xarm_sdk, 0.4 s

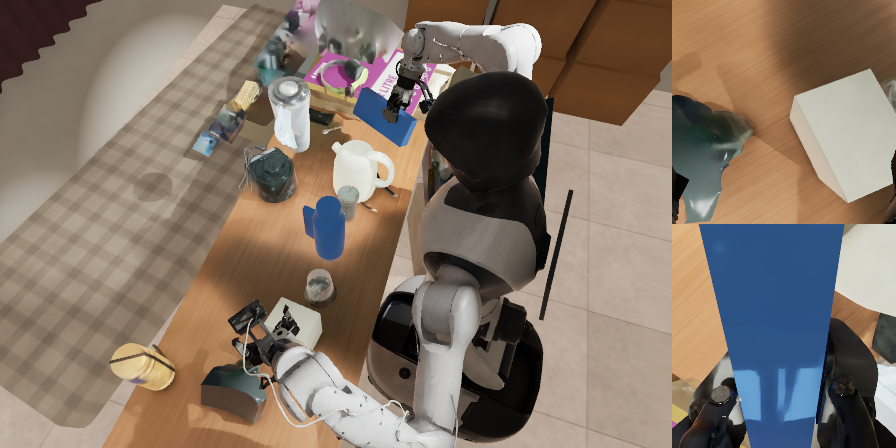R 357 -346 212, 5 43 -90, 35 83 42, 31. L 355 449 278, 73 -30 -61, -38 -93 0, 120. Camera 89 596 1165, 23 -45 -86, -89 -45 0
right.set_servo_cartesian([357.2, -346.2, 211.7, 154.9, -6.3, 159.9])
right.set_gripper_position(217)
left.set_servo_cartesian([354.9, 449.3, 278.3, 179.6, -52.6, -21.9])
left.set_gripper_position(850)

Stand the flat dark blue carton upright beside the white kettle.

right.set_servo_cartesian([366.2, -340.0, 211.9, 140.8, -7.9, 150.7])
right.set_gripper_position(88)
